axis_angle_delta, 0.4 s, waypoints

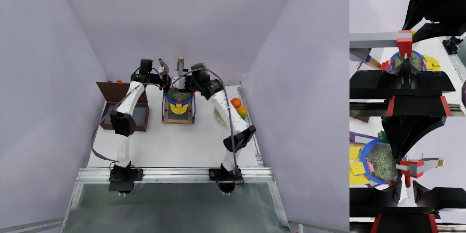R 452 -64 345, 66 47 -59, 69 -6 72, 36. L 464 12 308, -3 -99 -15, -100 4 -2, 18. Camera -132 25 973, 50 -2 -87, -1 -100 2

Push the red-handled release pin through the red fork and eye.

right position: 0.0 0.0 0.0; rotation: -0.97 -0.15 -0.17 0.1; gripper: 3.6
left position: 0.1 0.1 -0.5; rotation: 0.46 0.89 0.00 1.3; gripper: 3.9
